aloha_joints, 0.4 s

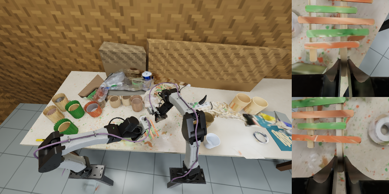R joints 18 115 99 -85 -42 -103, 304 -118 141, -34 59 -74, 88 47 -4, 10. L joints -58 83 54 -15 3 4, 197 -18 135, 34 -64 -69, -89 -45 -2, 10. Camera -126 -51 903, 65 1 -76, 3 -100 1
[-1.013, 1.443, 0.938, -0.254, 0.054, 0.073, 0.11, 0.314, 2.003, 1.722, -1.477, -0.726, -1.794, 0.11]

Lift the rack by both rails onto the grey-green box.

[-0.918, 1.378, 0.977, -0.385, 0.200, 0.195, 0.00, 0.363, 1.998, 1.810, -1.418, -0.749, -1.628, 0.00]
